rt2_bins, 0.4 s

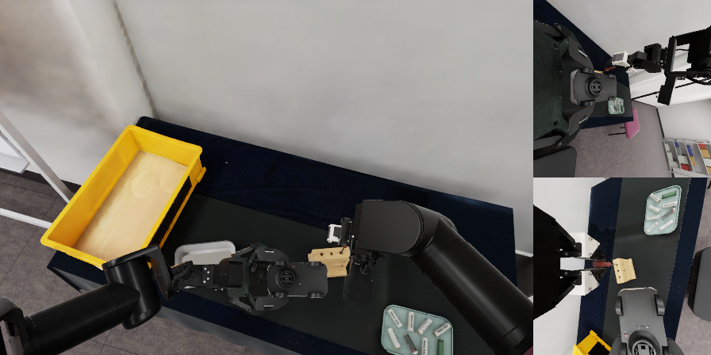R 606 -52 171, 37 5 -93, -14 99 -1, 21. L 444 51 220, 38 -82 -43, -92 -28 -26, 76. Camera 179 20 1058, 51 17 -84, 31 -95 0

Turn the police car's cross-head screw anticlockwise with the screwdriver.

0 129 128 142 128 128 128 255 128 128 128 128 128 128 145
